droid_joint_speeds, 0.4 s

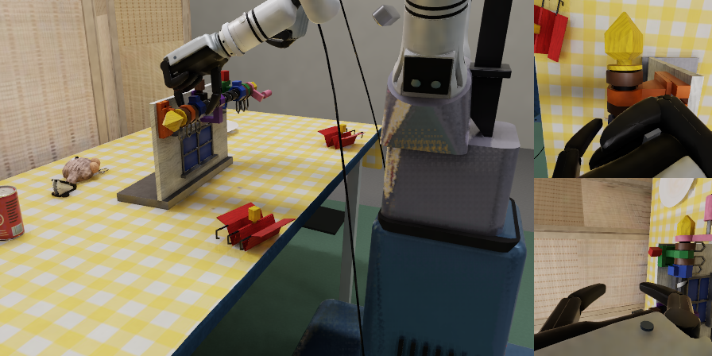R joints 104 -50 43 -96 119 77 81, 364 -87 338, 92 -23 -31, -32 -1 -95, 37, tips -7 70 134, -6 129 141, -14 89 85, -32 88 81, -51 93 79. L joints -88 -84 -33 -111 -33 98 77, 422 116 196, 0 0 -100, 100 5 0, 43, tips 14 64 135, 15 128 142, 20 86 84, 37 87 77, 55 94 72. Camera -49 878 391, 36 -86 -35, -92 -39 0

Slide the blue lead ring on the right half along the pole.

[0.00, 0.00, 0.00, 0.00, 0.00, 0.00, 0.00, 0.58, 0.000, 0.000, 0.000, 0.000, 0.000, 0.000, 0.000, 0.000, 0.000, 0.000, 0.000, 0.000, 0.000, 0.000, 0.000, -0.02, 0.10, -0.08, -0.06, -0.09, 0.00, 0.05, 0.52, 0.000, 0.000, 0.000, 0.000, 0.000, 0.000, 0.000, 0.000, 0.000, 0.000, 0.000, 0.000, 0.000, 0.000, 0.000]
